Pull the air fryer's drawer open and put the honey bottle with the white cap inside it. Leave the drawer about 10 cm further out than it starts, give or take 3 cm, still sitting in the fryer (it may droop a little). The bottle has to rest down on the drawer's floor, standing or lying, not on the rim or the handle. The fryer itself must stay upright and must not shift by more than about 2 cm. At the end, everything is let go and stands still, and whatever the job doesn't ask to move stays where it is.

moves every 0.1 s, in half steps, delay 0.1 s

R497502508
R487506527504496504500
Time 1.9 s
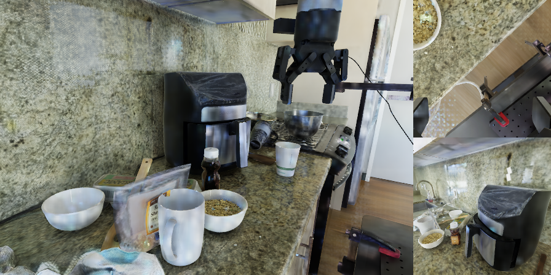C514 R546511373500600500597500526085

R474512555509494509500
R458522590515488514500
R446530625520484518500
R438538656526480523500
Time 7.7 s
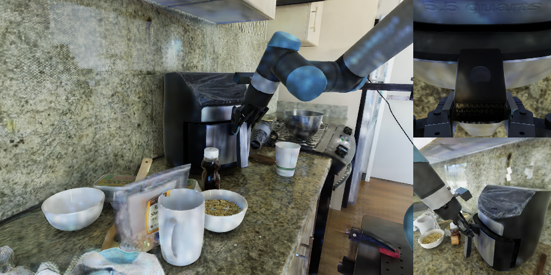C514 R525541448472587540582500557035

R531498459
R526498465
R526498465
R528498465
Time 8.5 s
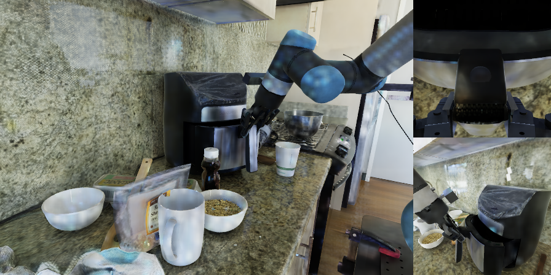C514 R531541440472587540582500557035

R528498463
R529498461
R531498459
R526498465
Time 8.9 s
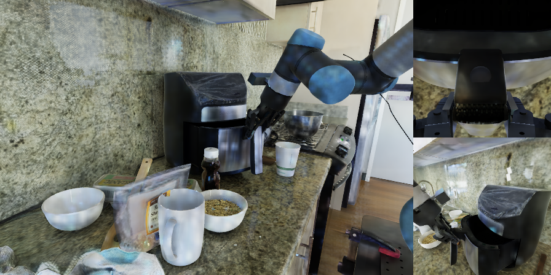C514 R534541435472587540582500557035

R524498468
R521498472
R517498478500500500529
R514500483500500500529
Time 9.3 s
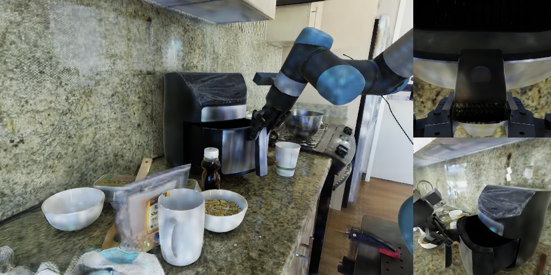C514 R537541431472587541582500557035

R512496487500500500529
R509492489500500500529
R514470481500500500523
R519450472500500500508
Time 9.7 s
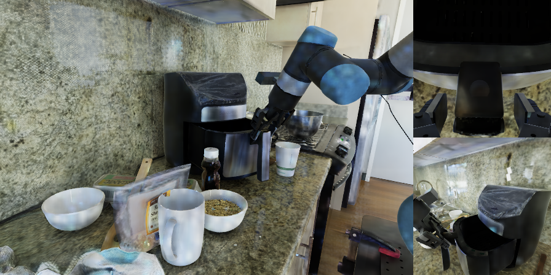C514 R538540430472587541582500557060

R513430455
R503416442
R473410433
R448410428
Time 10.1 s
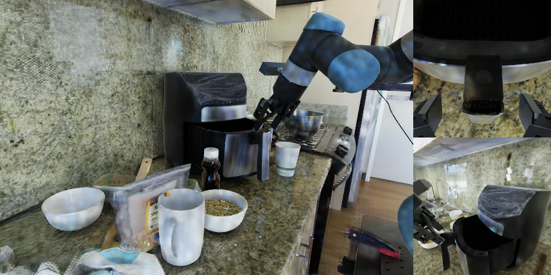C514 R539533426472587541582500557064

R450432444
R460454459
R477474475
R489488487
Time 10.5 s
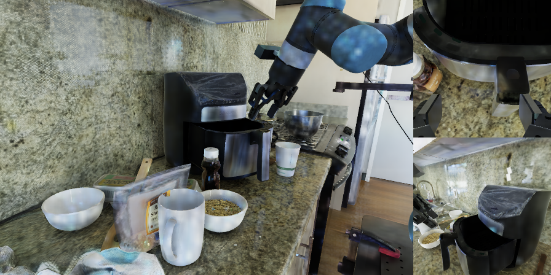C514 R534524419472587541582500557064

R495494493
R498498496
hold
hold
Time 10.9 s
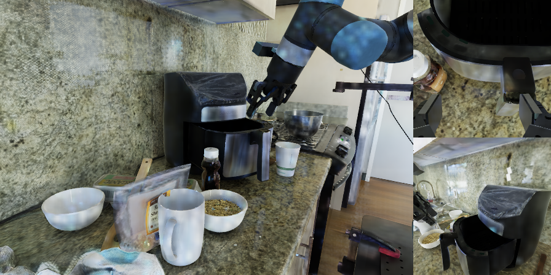C514 R533523418472587541582500557064

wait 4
R500504500
R494506501498506500500
R488512503494514499500
R475518503490522499500
R463524504488532497500
R453530503486540496500
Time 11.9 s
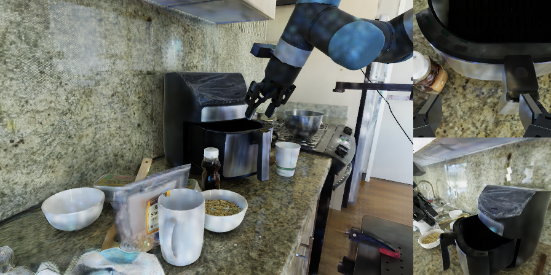C514 R532524418474588540585501553064

R441536501487548494500
R432540498489554495500
R424544495493558495500
R416546493497560494500
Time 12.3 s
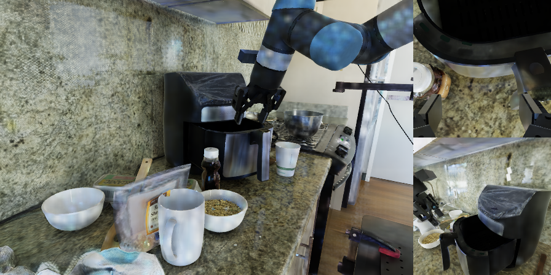C514 R526528418483590539593502536064

R411546488501562494500
R407546483505560494500
R406544479508558497500
R410542478512554497500
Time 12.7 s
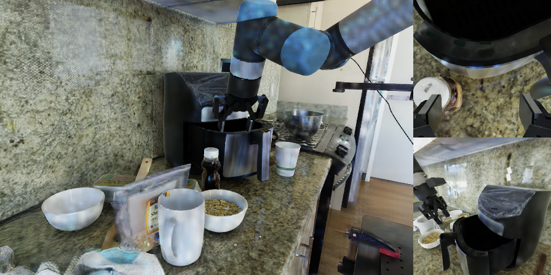C514 R516534417495591541599500512064

R414538476514548500500
R424534477516540500500
R436528479514532502500
R452520482512524501500
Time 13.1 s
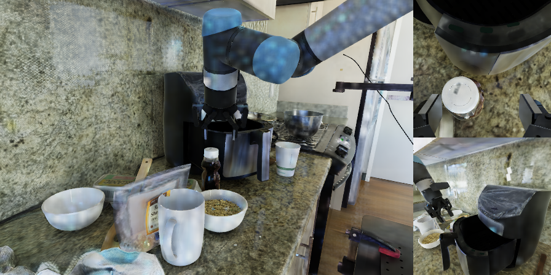C514 R505539414506588547599499489064

R467514488508514501500
R481508494504508500500
R488504497
R492502499
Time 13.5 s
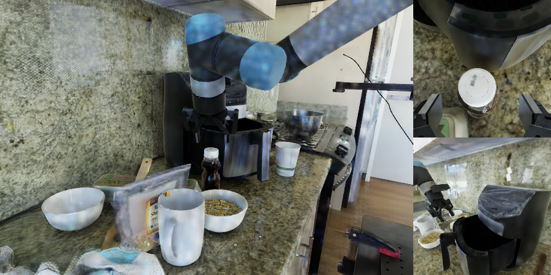C514 R501540412508587549599500483064

R494502499
hold
hold
hold
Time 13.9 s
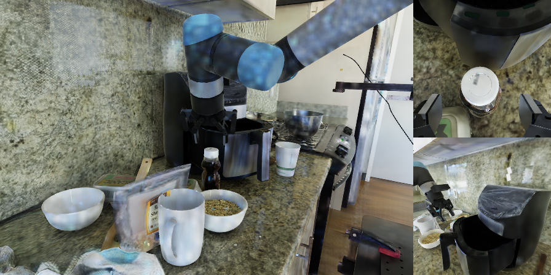C514 R501540412509587549599500483064

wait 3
R503510506
R505520513
R504530517
R504530517
R506536519500500500495
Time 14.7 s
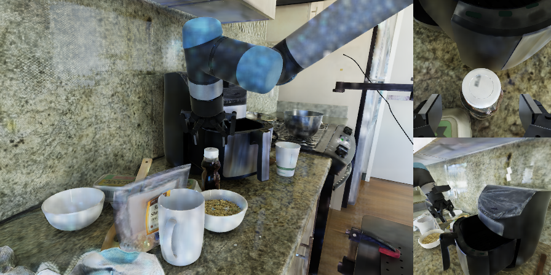C514 R501542413508587549599500483064

R506538521500500500495
R505542523500500500495
R507544523
R506542521
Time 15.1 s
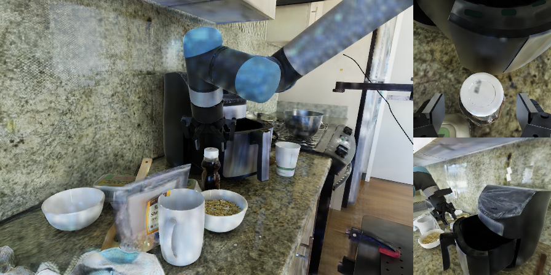C514 R501546416508587549599500483059

R506536519
R506532517
R505524513
R505518509
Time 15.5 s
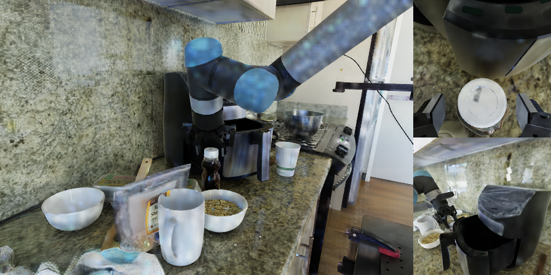C514 R501550418508587549599500483059

R503512506500500500460
R504508504500500500460
R504506502500500500460
R504506502
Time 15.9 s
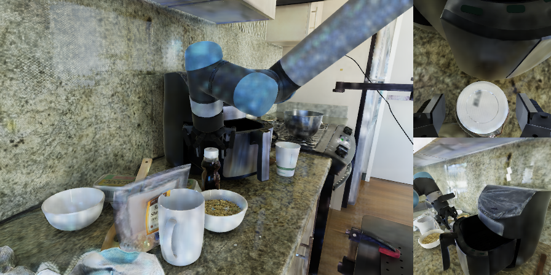C514 R501552419508587549599500483052

R504504500500502500460
R504504500500502500462
R502504498498502500462
R502504498498500500462
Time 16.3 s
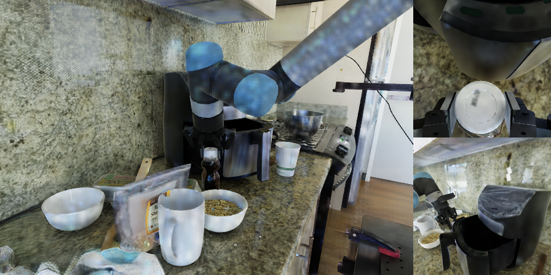C514 R501552419508586550599500483038

R502504498
R502504498
R502504498
R502504498
R505476494
R507450491
R510404487
R512364485
R510334487
